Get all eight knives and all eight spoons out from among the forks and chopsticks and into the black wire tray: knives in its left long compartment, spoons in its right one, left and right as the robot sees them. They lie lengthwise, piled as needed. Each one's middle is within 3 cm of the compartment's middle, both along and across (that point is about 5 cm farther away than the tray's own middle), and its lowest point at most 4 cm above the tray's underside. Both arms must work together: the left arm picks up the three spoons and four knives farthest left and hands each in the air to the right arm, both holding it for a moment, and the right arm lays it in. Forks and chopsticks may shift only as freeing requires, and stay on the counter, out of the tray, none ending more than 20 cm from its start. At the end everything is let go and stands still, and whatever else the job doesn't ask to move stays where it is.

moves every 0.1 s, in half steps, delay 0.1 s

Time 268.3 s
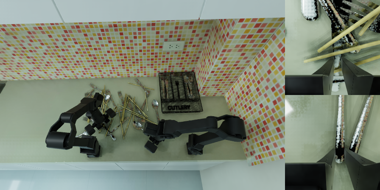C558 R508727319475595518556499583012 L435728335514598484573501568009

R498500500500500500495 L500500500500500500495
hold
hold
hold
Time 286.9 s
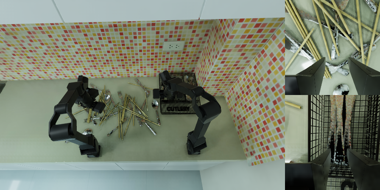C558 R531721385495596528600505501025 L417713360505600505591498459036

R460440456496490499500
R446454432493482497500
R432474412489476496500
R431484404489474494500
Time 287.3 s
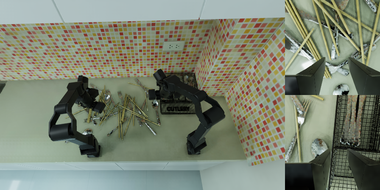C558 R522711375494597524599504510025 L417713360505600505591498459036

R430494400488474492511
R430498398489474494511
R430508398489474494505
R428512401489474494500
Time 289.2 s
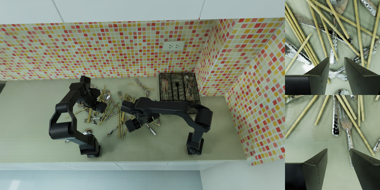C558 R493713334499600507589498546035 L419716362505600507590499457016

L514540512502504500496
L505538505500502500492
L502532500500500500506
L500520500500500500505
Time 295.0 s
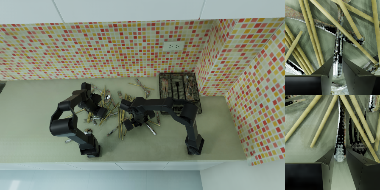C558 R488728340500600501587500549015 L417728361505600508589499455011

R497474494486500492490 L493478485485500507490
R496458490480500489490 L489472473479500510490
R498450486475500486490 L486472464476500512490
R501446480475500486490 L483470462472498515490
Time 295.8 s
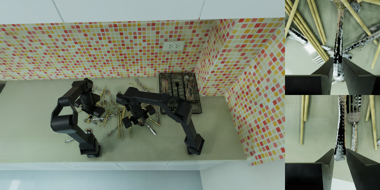C558 R491714334516596476587497548015 L413718351492598480589498455011

R536490427 L478480457482500511490
R539494422 L470486442489500506490
R537494423 L464492433
R535484431503502504490 L468486432502500498490
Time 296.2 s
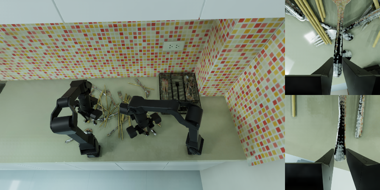C558 R499712318517595474587498549015 L408713341486594468590499455011

R532476438507500505490 L472478444508500497490
R520474460509500505490 L482474467510500496490
R510476478509500505490 L491476483507500495490
R501484494505502505490 L499486496
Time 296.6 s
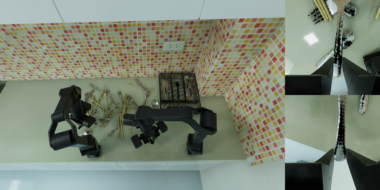C558 R505708307515596478587497549015 L403709332488595472589499455011

R498492498 L500496500
R498496498
R498496498
hold
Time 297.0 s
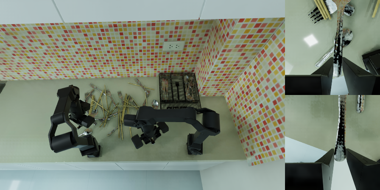C558 R505707307514597480587497549015 L404708332489596474589498455011

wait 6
R507500517500502500490
R514502536502506500490
R527502575506514501490
R538502601509520503490
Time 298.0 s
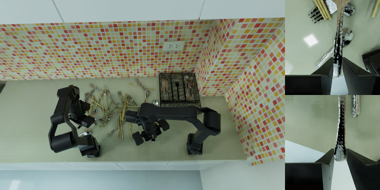C558 R507706312512597480589498545015 L404708332489596474589498455011

R547502620511524502490
R550502623511524502490
R548504626511524502490
R548504628511524502490
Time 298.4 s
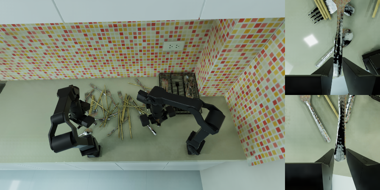C558 R516706335508598484596497530015 L404708332489596474589498455011

R548506628513524502490
R548508626513524502490
R548510626513524502490
R548512626510524500490
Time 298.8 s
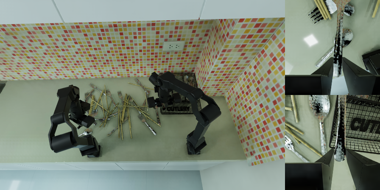C558 R525708360504600491599497512015 L404708332489596474589498455011

R542518613510522500490
R537526597508518501490
R523542561506510501490 L504498501504502499490
R511556531 L511496502508506497490
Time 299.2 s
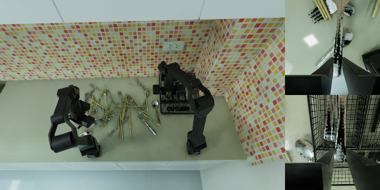C558 R533713381502600497600498498015 L404708332489596474589498455011

R503556508 L523494506513512492490
R502550502 L532492509516516489490
R500534500 L548492520516528487490
R502524500 L562492530516536487490
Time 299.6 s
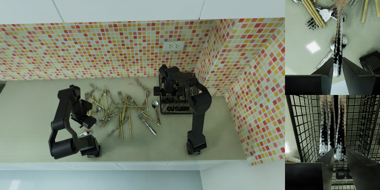C558 R534722383502600498600498497015 L407707332492598482586498449011

R502512498500502498514 L583494549510550488490
R500504500500502498511 L598496564505560491490
R500490500500500500509 L609500571501568492490
R500478500500498500495 L611500570501568492490
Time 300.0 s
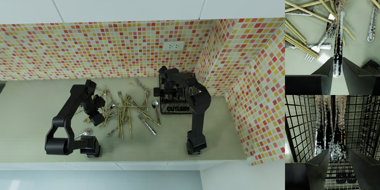C558 R534725383502600498600498497026 L425706343495599491560496420011

R491452493502496502505 L612498572501568492490
R484432489505494503500 L612498572501568494490
R467432471518476513500 L612500572503568493490
R454444457532460521500 L612498572503568493490
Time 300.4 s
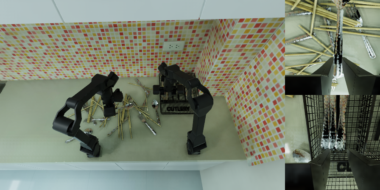C558 R532716383501600500600499498026 L444706356497600493522494403011

R444460447546444529500 L612498572501570494490
R443468441554436531500 L610500572501572494490
R444474436560434528530 L605500567501568494490
R444472436564436528530 L600500564503562493490
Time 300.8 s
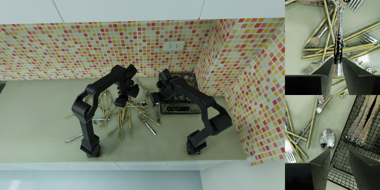C558 R521706371475593528591513540032 L469707373499600495467496406011

R444478445559442524517 L575498546501544496490
R445484453554450521500 L548500530500528498490
R459496473537468512500 L520500513500512498490
R472504489521482506500 L507500503
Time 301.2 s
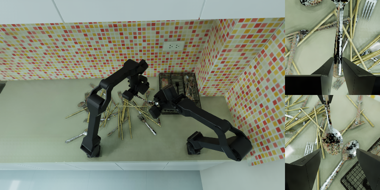C558 R510702361447572545567503574055 L482707381501600495443496418011

R487504498509494503500
R496502499
hold
R502504500
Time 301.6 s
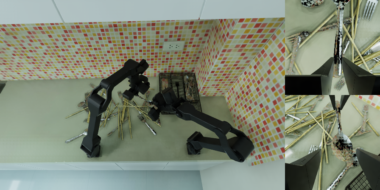C558 R507702360442567546563500578055 L482707382501600495442497419011

hold
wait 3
R496504503500498500500
R495508507
R491516516500494500500
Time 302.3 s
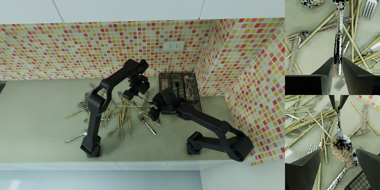C558 R507703361442567546563500578055 L482707381501600495442497419011

R485522521500492500500
R481522521500492500500
R481518518
R486514513
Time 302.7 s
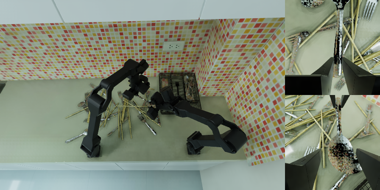C558 R504707364441568543559500581055 L482707382502600495442497419011

R491510508
R496504503500500500460
R498500502500500500460
R500500502500500500460
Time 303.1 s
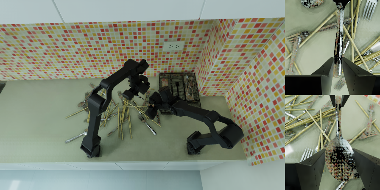C558 R503709366440568543559500581039 L482707382502600495442497419011

R500498502500500500463
R500500500500500500463
R500500502500500500463
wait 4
L500500500500500500518
L498500500500500500518
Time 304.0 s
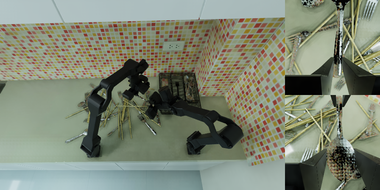C558 R503709366440568543558500581037 L482707382502600495442497419011

L500500500500500500516
hold
hold
hold
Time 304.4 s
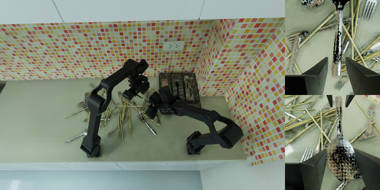C558 R503709366440568543558500581037 L482707382502600495442497419028

hold
L496490503
L491480506
R519500503498508498490 L466470512500488500500
R536500508498516498490 L442468518500476500500
R574498520496532499490 L410486519500454500500
